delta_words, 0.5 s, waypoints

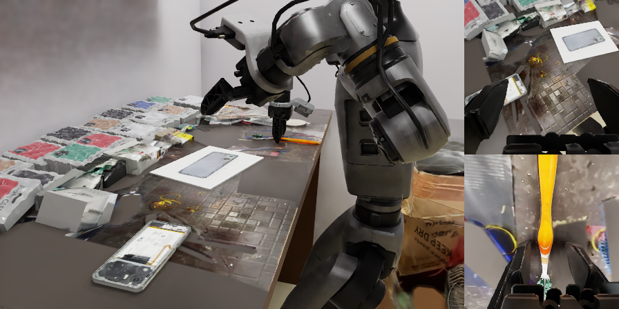R 132 326 1073, -1 100 -1, -31 -1 -95, 36. L -3 125 574, -52 59 61, 74 -4 67, 82. Camera 339, 0 33 94, 100 -1 0

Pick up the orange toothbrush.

R left 2 away 2 tipaway 1 close 1
